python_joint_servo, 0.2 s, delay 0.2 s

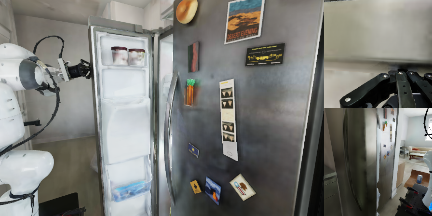R joints 69 -5 9 -105 -100 71 5, 363 373 1513, 84 -49 24, 22 -10 -97, 0. Camera 187 -719 1416, 51 84 -16, 85 -52 1
arm.servo_j([1.200, -0.085, 0.152, -1.836, -1.753, 1.235, 0.093])
arm.gripper.move(0.000)

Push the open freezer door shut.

arm.servo_j([1.192, -0.341, 0.125, -2.051, -1.664, 1.253, 0.049])
